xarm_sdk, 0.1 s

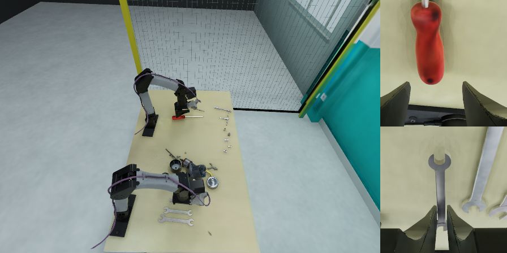R 273 -227 46, -2 0 -100, 1 -100 0, 10. L 191 390 61, 1 -2 -100, 23 -97 2, 52. Camera 371 -534 1057, -6 63 -77, 100 10 1
right.set_servo_cartesian([272.8, -226.7, 46.2, -180.0, 1.1, 0.3])
right.set_gripper_position(94)
left.set_servo_cartesian([191.1, 389.6, 61.3, 178.8, -0.2, 13.2])
left.set_gripper_position(507)

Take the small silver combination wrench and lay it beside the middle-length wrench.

right.set_servo_cartesian([273.2, -230.1, 42.1, -180.3, 1.4, -0.3])
right.set_gripper_position(0)
left.set_servo_cartesian([183.0, 391.8, 55.9, 179.6, 1.3, 13.2])
left.set_gripper_position(510)
